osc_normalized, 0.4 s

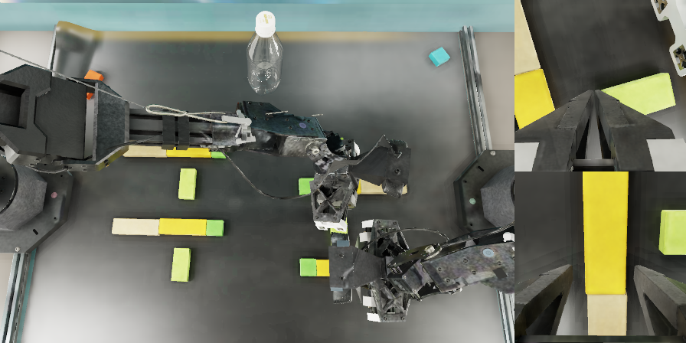R -118 -171 21, 0 27 -96, 100 0 0, 42. L -8 -155 38, -29 -43 -85, -95 24 20, 0. Camera -134 0 704, 27 1 -96, 2 -100 -1

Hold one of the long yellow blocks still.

[0.001, -0.002, -0.002, 0.000, 0.000, 0.000, -0.27, -0.006, 0.000, 0.000, 0.000, 0.000, 0.000, 1.00]
